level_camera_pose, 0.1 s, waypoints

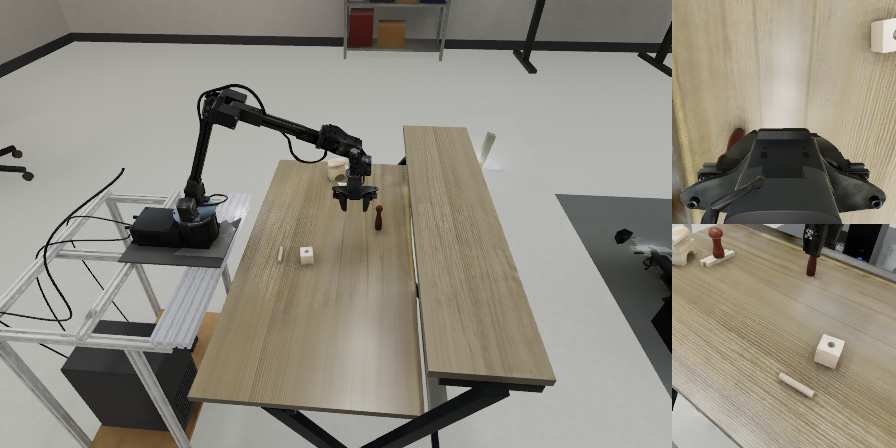R 41 571 772, 2 100 7, -100 2 5, 37. Camera 671, 0 63 78, 100 1 0
R510643443502600507400502505037

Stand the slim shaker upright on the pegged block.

R516643447501600508400501503038
